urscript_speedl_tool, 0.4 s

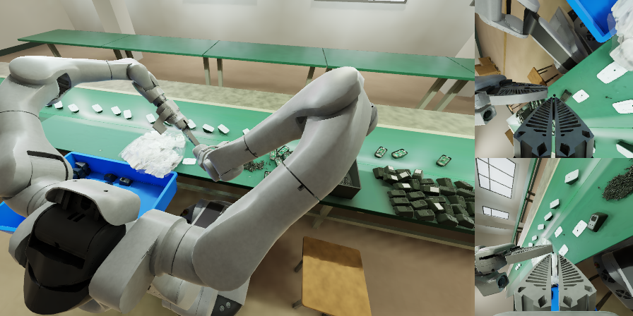R -169 582 603, -38 57 73, 45 80 -39, 15. L -174 581 644, 59 76 -28, -40 57 72, 2. Camera 751, 0 71 70, 100 -1 0

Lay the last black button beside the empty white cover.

speedl(in_tool([0.026, 0.004, -0.005, -0.09, 0.26, 0.58]), a=5) # right
rq_move(220) # right
speedl(in_tool([0.000, 0.000, 0.000, 0.00, 0.00, 0.00]), a=5) # left
rq_move(255) # left
